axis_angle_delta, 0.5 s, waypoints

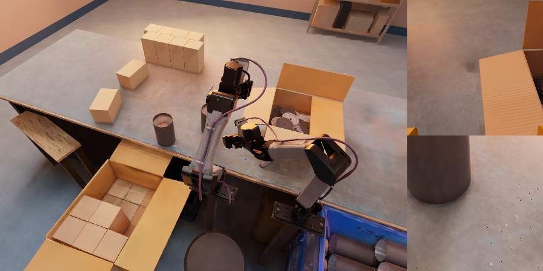R 240 171 124, 63 61 -49, 69 -72 -1, 93. L 248 191 421, 94 1 -34, 1 -100 0, 56. Camera -488 50 975, 60 23 -77, 36 -93 0

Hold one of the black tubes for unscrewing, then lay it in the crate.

right position: 0.8 6.2 -4.6; rotation: 0.68 -0.68 0.26 19.2
left position: 0.0 0.0 -0.1; rotation: -0.02 -0.45 0.89 0.2; gripper: 5.6
